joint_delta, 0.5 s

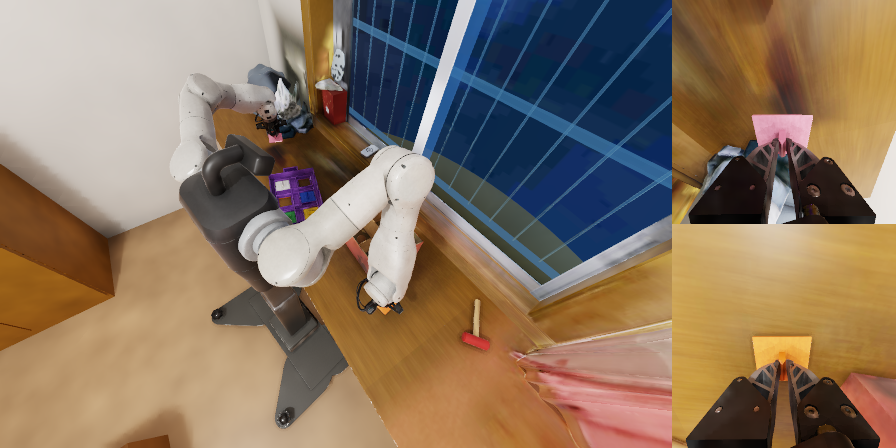R joints 28 -79 -121 -131 -15 30 -20, 225 -357 25, 21 -2 -98, 7 100 0, 7. L joints -29 -33 69 -64 8 -22 -41, 473 591 122, 20 32 -93, -85 53 0, 7. Camera -110 -435 913, 41 40 -82, 70 -71 0

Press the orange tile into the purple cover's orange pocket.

R524492489485499489494493 L500500500500500500500493
